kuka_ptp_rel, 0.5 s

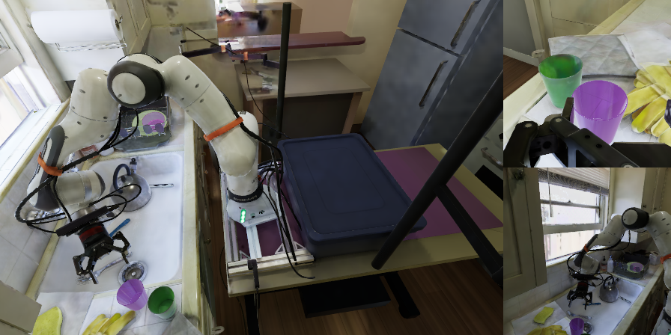R joints -13 35 18 -118 48 104 30, 415 248 128, -49 80 -35, 86 52 -3, 88. Camera 49 618 865, -10 -72 -69, -99 14 0

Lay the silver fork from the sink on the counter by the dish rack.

PTP_REL {A1 4.10, A2 -8.39, A3 -2.29, A4 -5.51, A5 -0.18, A6 16.92, A7 11.12}
GRIP(88.4)
